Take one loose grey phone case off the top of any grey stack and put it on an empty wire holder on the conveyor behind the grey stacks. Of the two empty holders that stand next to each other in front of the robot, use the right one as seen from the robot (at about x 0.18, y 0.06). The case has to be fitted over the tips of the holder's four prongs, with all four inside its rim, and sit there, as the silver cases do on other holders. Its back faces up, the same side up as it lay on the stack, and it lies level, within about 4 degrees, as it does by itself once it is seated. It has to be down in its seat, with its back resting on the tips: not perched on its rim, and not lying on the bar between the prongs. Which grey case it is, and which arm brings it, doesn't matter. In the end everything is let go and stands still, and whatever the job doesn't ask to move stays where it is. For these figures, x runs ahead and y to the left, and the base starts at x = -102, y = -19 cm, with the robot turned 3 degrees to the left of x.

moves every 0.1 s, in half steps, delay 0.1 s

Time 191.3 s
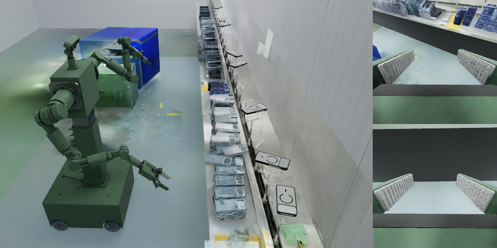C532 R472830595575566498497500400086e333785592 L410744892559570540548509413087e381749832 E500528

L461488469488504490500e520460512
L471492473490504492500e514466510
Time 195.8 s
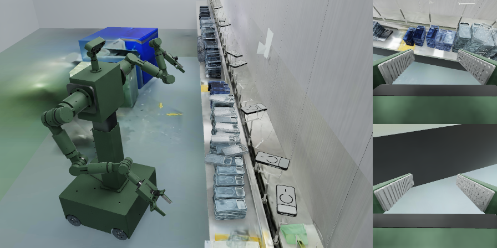C532 R473830542570566475466500406086e339785581 L497743840571569512517500401087e462742796 E500528

B520500481
B520500481
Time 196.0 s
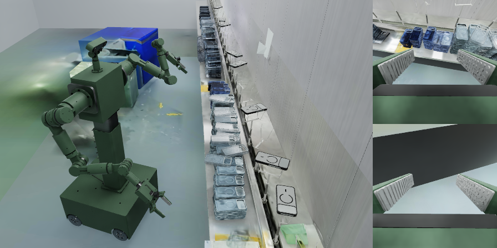C532 R473830540570566474465500406086e340785580 L501743838571569511515500401087e465742794 E500528

B520499481
B520499480
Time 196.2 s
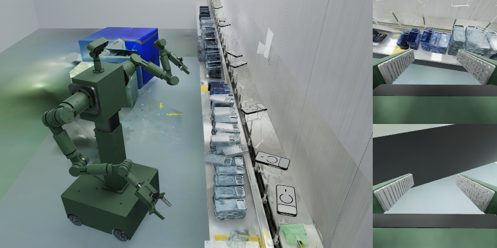C532 R473830536570566473463500407086e340785580 L506743834572569510513500401087e469742791 E500528

B520499481
B520500480
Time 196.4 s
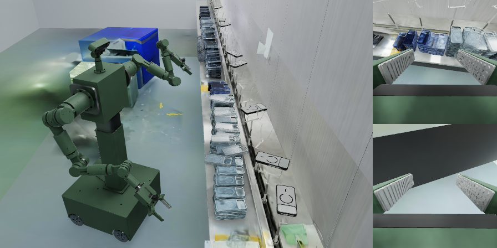C532 R472830532569566471461500408086e340785579 L512743829572569508511500401087e475742787 E500528

B521500481
B521500481
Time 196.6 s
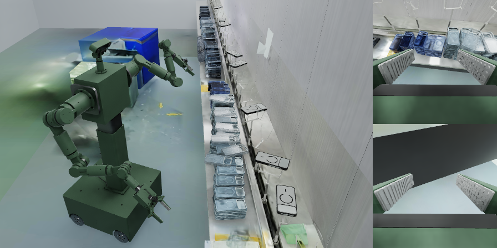C532 R471830530569566470460500408086e340785578 L515743826572569507510500400087e478742785 E500528

B521500480
B520500481
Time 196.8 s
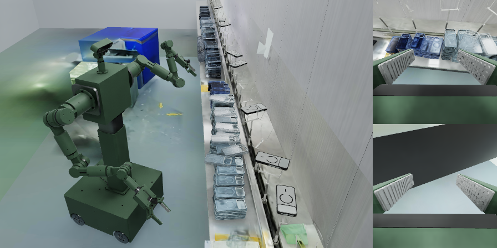C532 R471830526568566469458500409086e341785577 L522743821572569506507500400087e483742780 E500528

B520500480
B520500480
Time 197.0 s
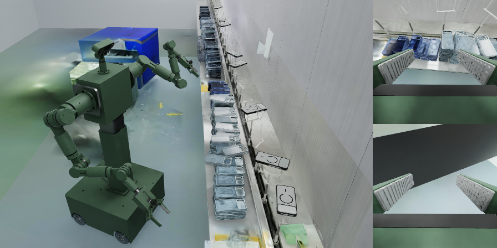C532 R470830523567566468456500410086e341785577 L526743817572569504506500400087e487742777 E500528

B520499481
B520499480
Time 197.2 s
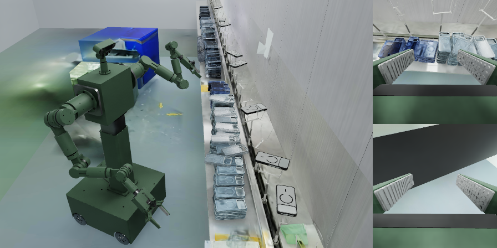C532 R469830521567566467455500411086e341785576 L530743814572569503504500400087e490742775 E500528

B520499481
B520500481
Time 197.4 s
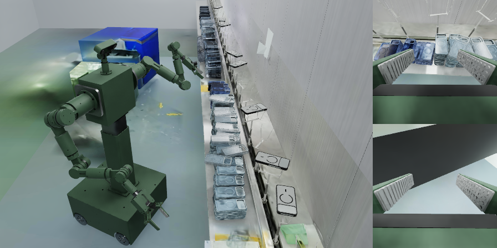C532 R468830518566566465453500412086e341785575 L534743810572569502502500400087e493742771 E500528

B520500481
B520500480
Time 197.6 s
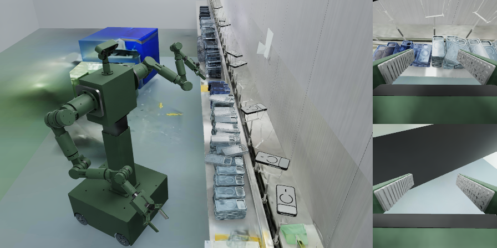C532 R467830514565566464451500413086e341785574 L540743804572569500500500400087e498742767 E500528

B520500480
B520500480
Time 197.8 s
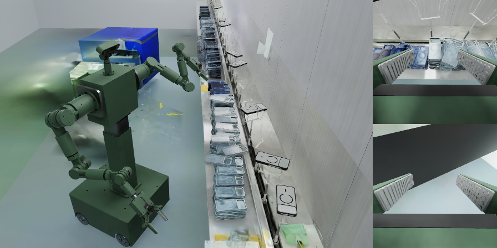C532 R467830512565566463450500413086e342785574 L543743801572569499499500400087e501742764 E500528

B520500481
B520500481
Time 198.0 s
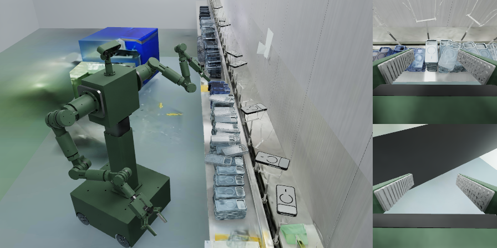C532 R465830509564566462448500414086e342785573 L547743797572569498497500400087e505742760 E500528

B520500481
B520500481
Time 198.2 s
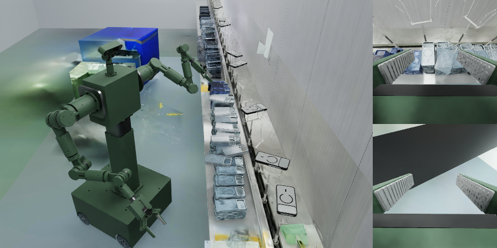C532 R464830506563566461447500415086e342785573 L552743792572569497495500400087e508742757 E500528

B520500480
B515500486
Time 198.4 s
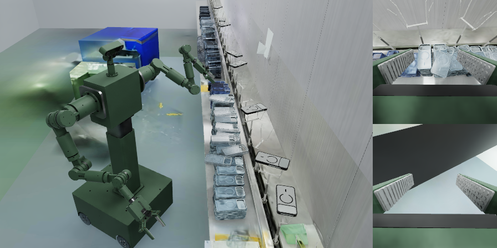C532 R463830503563566459445500416086e342785572 L556743788572569495493500400087e511742753 E500528

B511500491
B506500495
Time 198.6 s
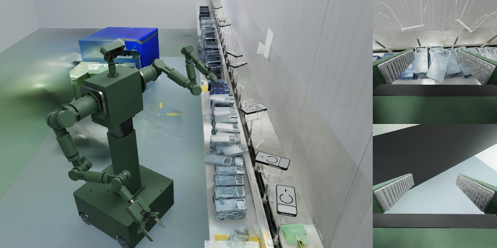C532 R462830501562566458444500417086e342785571 L559743784572569494492500400087e514742750 E500528

hold
hold
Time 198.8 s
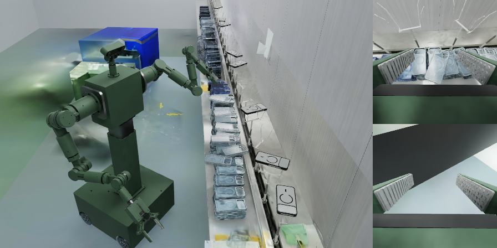C532 R462830500562566458444500417086e342785571 L560743783572569494491500400087e515742749 E500528

hold
hold
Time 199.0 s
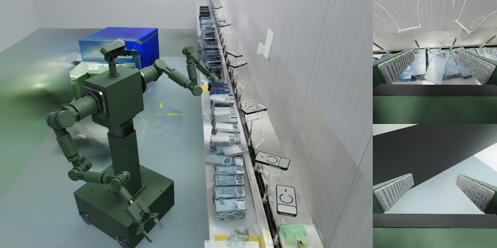C532 R462830500562566458444500417086e342785571 L560743783572569494491500400087e515742749 E500528

E795500
E795500
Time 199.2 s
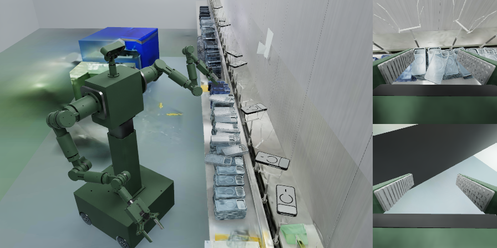C532 R462830500562566458444500417086e342785571 L560743783572569494491500400087e515742749 E517528

E754500
E684500
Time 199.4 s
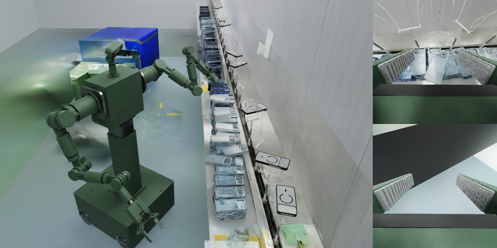C532 R462830500562566458444500417086e342785571 L560743783572569494491500400087e515742749 E537528

E612500
E541500
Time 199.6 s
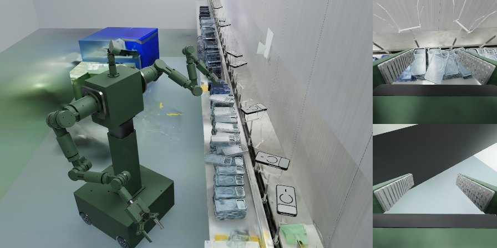C532 R462830500562566458444500417086e342785571 L560743783572569494491500400087e515742749 E555528

E506500
hold
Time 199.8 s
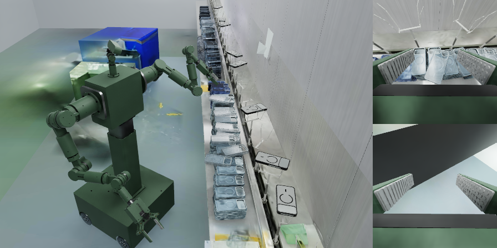C532 R462830500562566458444500417086e342785571 L560743783572569494491500400087e515742749 E559528

hold
L503510499503504504500e497508505
L512534497507514512500e490524522
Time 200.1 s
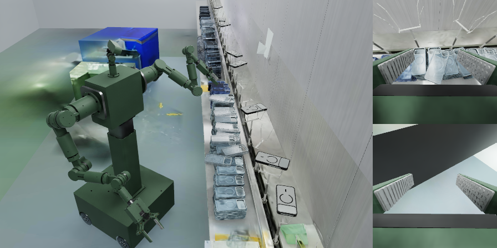C532 R462830500562566458444500417086e342785571 L560744783571570494490501401087e514743750 E559528

L520566496511526523500e479542541
L519590493510534529500e473550553
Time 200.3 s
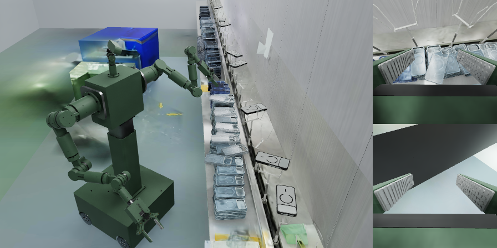C532 R462830500562566458444500417086e342785571 L563753782562578488476504403087e512749755 E559528

L509598491506536529500e469548556
L498588490501530527500e470540550
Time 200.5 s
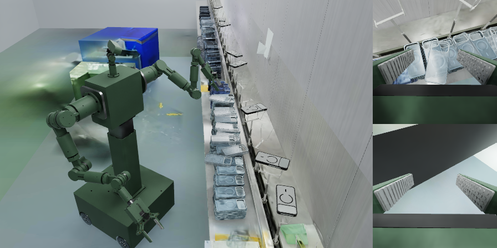C532 R462830500562566458444500417086e342785571 L564761780554582483466503406087e509752759 E559528

L494558495500518518500e480524533
L496522498501506507500e492510512
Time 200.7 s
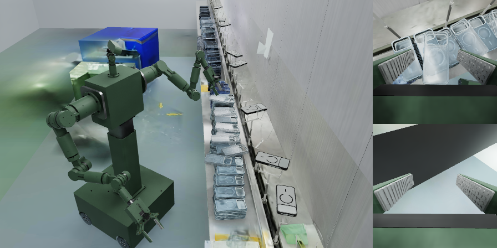C532 R462830500562566458444500417086e342785571 L563767780547586480459501409087e507755762 E559528

L500504500
hold
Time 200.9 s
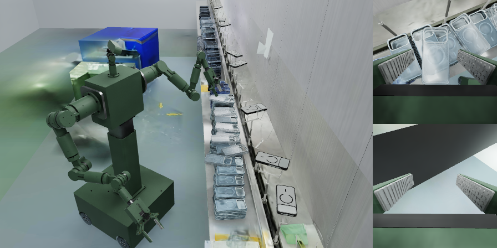C532 R462830500562566458444500417086e342785571 L563768780546586480458501409087e507755763 E559528

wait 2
L504510497
L509520495498498499500
